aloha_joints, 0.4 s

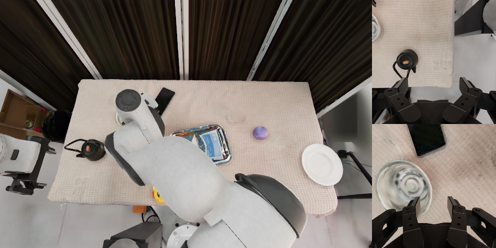R joints 51 38 -7 -99 8 150 35, 517 261 99, 16 17 -97, -63 -74 -23, 45. L joints 12 -42 19 -152 13 111 65, 279 436 318, 0 0 -100, -100 -2 0, 85. Camera 217 30 897, 37 3 -93, 8 -100 0
[0.208, -0.730, 0.335, -2.655, 0.234, 1.940, 1.142, 1.00, 0.892, 0.666, -0.127, -1.720, 0.144, 2.613, 0.613, 0.52]

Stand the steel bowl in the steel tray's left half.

[0.208, -0.730, 0.335, -2.655, 0.234, 1.940, 1.142, 1.00, 0.874, 0.707, -0.112, -1.663, 0.166, 2.582, 0.603, 0.53]
